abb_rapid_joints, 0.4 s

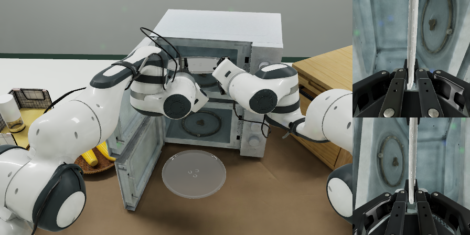R joints 11 15 8 -90 -98 180 10, 726 -29 405, 90 35 -25, 26 2 96, 10. L joints -60 8 33 -100 85 157 -8, 716 83 408, 97 2 -25, -25 -4 -97, 10. Camera -266 -16 967, 78 11 -61, 11 -99 -4
T_ROB_R: MoveAbsJ [10.7,15.0,8.4,-90.3,-97.7,180.3,10.1], vmax, fine, tool0;
T_ROB_R: g_MoveTo 10.2;
T_ROB_L: MoveAbsJ [-60.2,7.8,33.5,-99.7,85.3,156.9,-8.4], vmax, fine, tool0;
T_ROB_L: g_MoveTo 10.3;

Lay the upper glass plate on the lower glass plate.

T_ROB_R: MoveAbsJ [10.3,15.3,8.2,-90.2,-93.2,181.3,4.9], vmax, fine, tool0;
T_ROB_R: g_MoveTo 0.1;
T_ROB_L: MoveAbsJ [-59.8,8.4,33.1,-98.3,82.1,157.6,-5.3], vmax, fine, tool0;
T_ROB_L: g_MoveTo 0.3;
